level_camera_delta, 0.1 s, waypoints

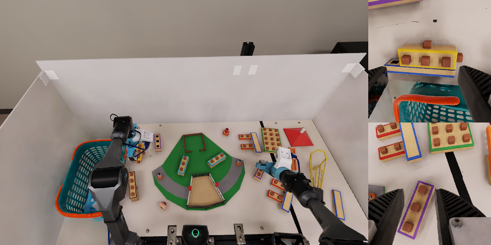R 379 814 401, 7 76 65, 97 10 -22, 37. L -252 824 502, -2 99 14, 1 14 -99, 87. Camera 905, -1 78 63, 100 1 0

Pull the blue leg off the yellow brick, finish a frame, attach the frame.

R463495515507494502499 L504492497502500499499
